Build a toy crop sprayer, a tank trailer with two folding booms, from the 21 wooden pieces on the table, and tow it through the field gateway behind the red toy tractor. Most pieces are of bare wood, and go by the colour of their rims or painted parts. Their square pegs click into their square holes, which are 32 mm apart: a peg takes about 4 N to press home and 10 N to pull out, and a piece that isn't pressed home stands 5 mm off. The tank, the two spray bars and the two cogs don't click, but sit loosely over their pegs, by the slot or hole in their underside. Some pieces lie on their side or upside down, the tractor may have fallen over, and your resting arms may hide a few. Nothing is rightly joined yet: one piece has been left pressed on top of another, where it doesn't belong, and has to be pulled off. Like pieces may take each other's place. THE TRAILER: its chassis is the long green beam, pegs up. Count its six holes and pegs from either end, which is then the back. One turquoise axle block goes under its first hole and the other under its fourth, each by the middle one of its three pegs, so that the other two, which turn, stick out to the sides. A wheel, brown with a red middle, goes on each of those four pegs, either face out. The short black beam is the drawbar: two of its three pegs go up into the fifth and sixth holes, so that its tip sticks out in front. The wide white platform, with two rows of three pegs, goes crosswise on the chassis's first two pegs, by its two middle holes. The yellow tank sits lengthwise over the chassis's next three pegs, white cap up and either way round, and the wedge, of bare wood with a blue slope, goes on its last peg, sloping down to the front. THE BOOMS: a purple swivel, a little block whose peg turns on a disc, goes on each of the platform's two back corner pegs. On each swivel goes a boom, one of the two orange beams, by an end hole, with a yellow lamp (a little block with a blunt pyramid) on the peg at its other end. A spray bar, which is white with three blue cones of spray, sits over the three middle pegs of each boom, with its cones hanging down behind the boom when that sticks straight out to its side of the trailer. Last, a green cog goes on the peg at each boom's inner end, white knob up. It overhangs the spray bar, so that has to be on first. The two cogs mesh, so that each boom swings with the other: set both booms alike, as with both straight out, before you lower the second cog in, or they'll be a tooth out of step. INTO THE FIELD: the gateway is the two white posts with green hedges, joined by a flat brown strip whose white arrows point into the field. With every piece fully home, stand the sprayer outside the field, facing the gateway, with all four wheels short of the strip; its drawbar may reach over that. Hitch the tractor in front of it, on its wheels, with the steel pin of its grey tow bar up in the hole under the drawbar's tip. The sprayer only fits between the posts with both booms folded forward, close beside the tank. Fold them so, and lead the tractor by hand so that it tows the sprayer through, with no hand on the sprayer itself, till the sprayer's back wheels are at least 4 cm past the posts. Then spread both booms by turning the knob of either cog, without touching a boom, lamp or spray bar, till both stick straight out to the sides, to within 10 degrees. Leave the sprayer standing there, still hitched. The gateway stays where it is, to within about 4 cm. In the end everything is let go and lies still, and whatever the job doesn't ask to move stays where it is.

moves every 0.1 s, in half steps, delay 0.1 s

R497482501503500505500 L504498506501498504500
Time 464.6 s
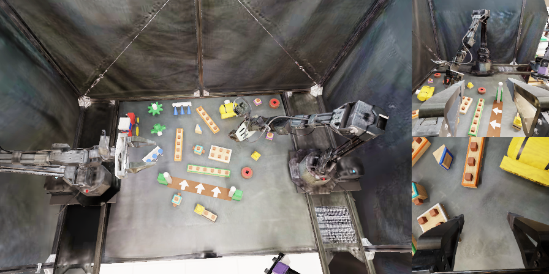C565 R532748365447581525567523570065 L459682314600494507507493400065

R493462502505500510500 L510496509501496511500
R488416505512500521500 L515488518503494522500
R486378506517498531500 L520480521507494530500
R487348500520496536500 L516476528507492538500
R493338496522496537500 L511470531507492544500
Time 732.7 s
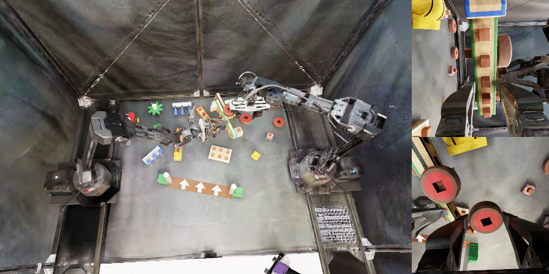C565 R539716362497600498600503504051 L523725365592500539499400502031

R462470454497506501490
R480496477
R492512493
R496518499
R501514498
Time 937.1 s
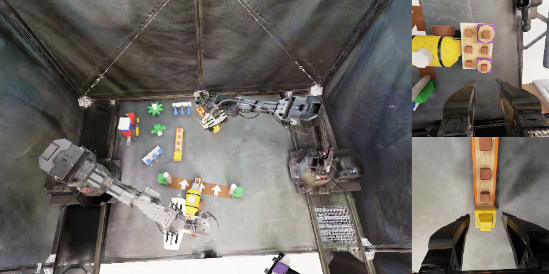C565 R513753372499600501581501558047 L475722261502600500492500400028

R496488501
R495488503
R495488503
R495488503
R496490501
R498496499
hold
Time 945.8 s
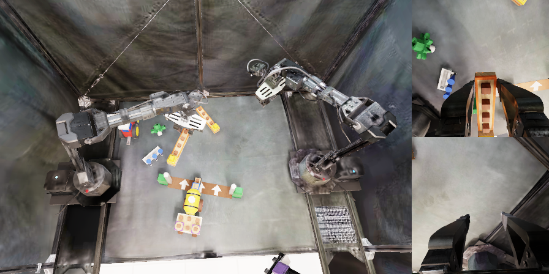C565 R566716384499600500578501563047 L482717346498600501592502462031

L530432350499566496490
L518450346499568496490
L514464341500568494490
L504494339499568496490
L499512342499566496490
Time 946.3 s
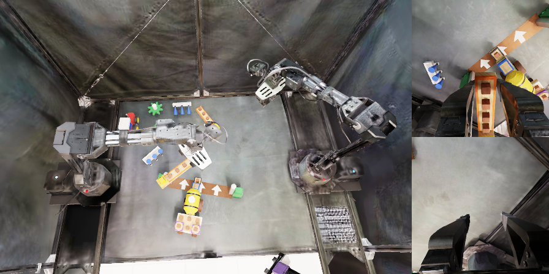C565 R566716384499600500578501563047 L488710313499600501562502422031

L485526346499566497490
L475536349499566497490
L462544351498566499490
L454544350500566500490
L449544366500560500490
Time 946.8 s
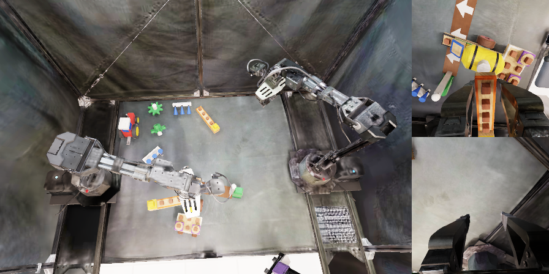C565 R566716384499600500578501563047 L485716280502600501517500401031

L447542384499554502490
L460542430499534502490
L471540465501518503490
L482538490501508503490
L486532498
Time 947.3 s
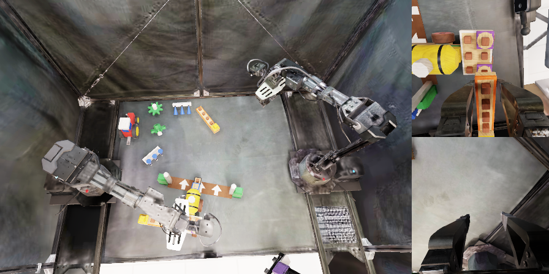C565 R566716384499600500578501563047 L477724261503600500488500401031

L486524498
L490514499
L490508499
L490506497
L490504497
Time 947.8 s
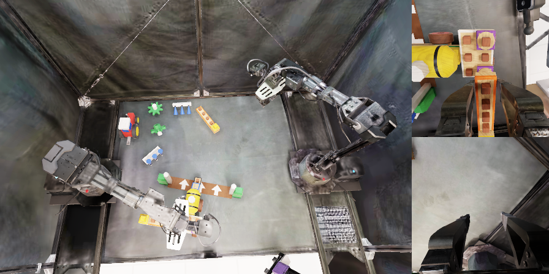C565 R566716384499600500578501563047 L477727261503600500488500401031

L490506497
L492504498
L494502498
L497502497
hold
hold
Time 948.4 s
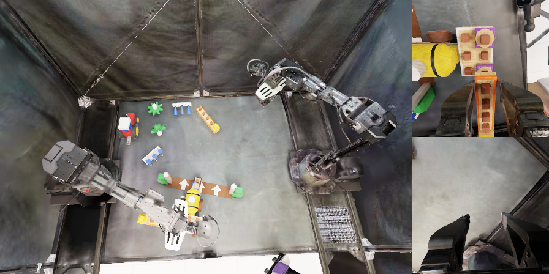C565 R566716384499600500578501563047 L476727261502600500487501401031

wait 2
L497504501
L495510503
L495512503
L497510501
L498506499
L500502500
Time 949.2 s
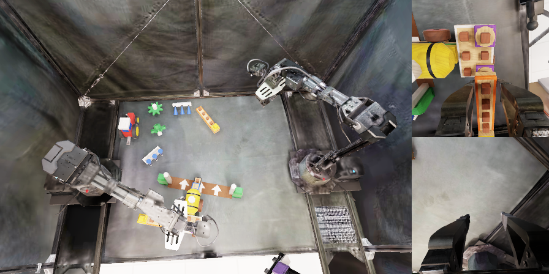C565 R566716384499600500578501563047 L475730261502600500486501401031

L502500501
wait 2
L499500502
hold
L502498501
hold
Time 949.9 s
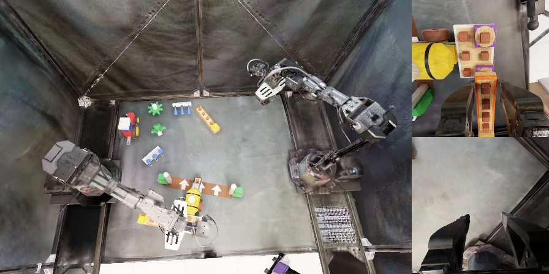C565 R566716384499600500578501563047 L475731261502600500486500401031

L502500501
hold
L502502501
L502504501
L503506503
L502506501
L502508501
L500508500
L499506502
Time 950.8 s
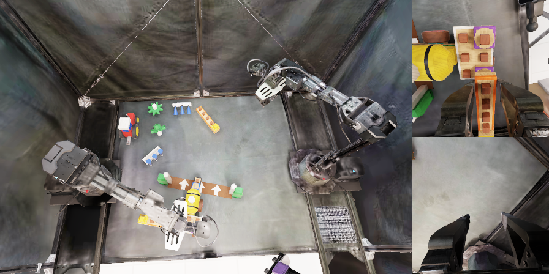C565 R566716384499600500578501563047 L475731261503600500486500401031

L501506503
L499506502
L501506503
L501504503
L499504502
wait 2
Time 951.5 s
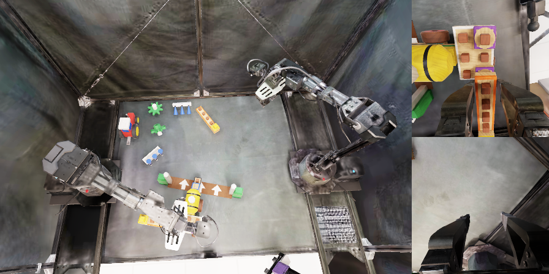C565 R566716384499600500578501563047 L475732261502600500486500401031

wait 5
L498506499
L499508504
L499514502501500503490
L497516503
L494520504503500505490
L494522504
L492520504
